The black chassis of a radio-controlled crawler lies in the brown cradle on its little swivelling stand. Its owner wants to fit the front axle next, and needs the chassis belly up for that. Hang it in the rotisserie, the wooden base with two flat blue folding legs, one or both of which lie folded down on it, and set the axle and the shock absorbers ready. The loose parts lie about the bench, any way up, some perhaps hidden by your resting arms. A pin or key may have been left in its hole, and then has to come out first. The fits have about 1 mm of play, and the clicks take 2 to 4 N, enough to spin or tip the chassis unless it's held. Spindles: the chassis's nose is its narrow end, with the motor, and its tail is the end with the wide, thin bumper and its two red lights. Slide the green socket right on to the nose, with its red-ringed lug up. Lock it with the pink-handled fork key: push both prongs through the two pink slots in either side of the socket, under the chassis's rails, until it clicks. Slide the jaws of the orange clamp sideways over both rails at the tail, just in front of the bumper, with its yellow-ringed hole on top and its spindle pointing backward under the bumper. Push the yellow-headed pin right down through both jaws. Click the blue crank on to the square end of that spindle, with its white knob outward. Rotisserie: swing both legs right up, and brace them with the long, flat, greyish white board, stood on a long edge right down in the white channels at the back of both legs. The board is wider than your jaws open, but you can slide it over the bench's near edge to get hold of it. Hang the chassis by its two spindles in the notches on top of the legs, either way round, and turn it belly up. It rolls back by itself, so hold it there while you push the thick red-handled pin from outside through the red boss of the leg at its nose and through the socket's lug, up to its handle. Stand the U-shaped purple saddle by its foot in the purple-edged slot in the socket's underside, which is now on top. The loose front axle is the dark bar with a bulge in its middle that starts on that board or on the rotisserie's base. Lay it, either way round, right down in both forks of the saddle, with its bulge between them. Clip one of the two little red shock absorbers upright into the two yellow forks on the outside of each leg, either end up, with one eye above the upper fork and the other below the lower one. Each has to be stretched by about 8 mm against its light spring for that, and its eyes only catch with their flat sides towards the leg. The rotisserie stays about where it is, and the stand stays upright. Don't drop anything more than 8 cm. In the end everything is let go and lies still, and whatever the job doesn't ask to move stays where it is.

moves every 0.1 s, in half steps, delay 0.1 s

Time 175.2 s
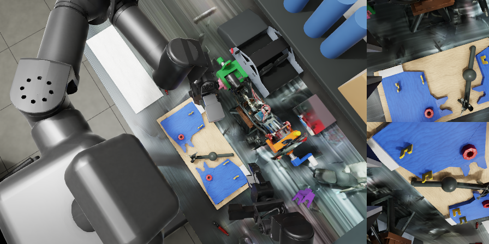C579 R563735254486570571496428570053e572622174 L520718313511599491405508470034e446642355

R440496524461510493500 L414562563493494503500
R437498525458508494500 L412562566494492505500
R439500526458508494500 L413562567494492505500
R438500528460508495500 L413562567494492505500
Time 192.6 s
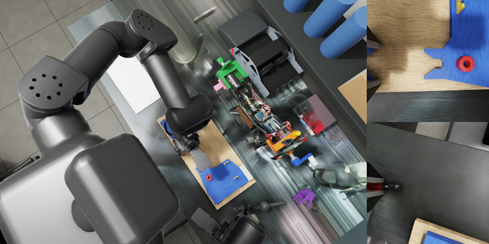C579 R541754198506600495562500579011e573629175 L510753272511598484418500443044e469661340

L499500497500500500460
L499500497500502500460
R500482500 L498482499497502498490
R500464500 L496466502493500496490
R504444508500504500490 L494446508490500493490
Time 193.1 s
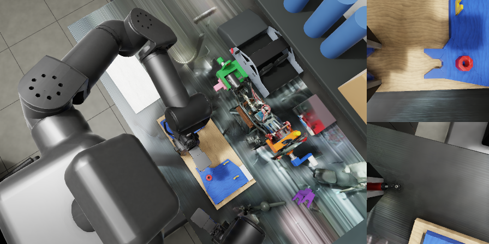C579 R541751198506600495562501579011e572627174 L510751272513598482418500443044e468660341

R508432513499508502490 L491436513490500493490
R521428536499516504490 L489440517490500493490
R530428552501524506490 L489446519490500493490
R540424573504528508490 L489456519492502494490
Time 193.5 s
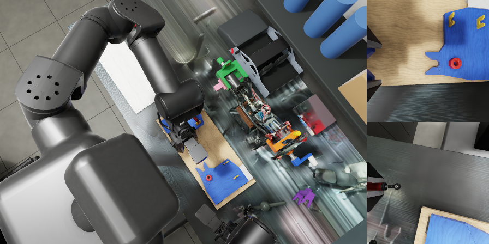C579 R542738201501600491569505572011e571617171 L508739275517595475418500443044e460654348

R541422579503532509490 L490464518495502497490e456482518
R544436588501530503490 L487462523493500496490e445480521
R539450589498524499490 L482456526490500493490
R526476593496514495490 L481460528493500493490
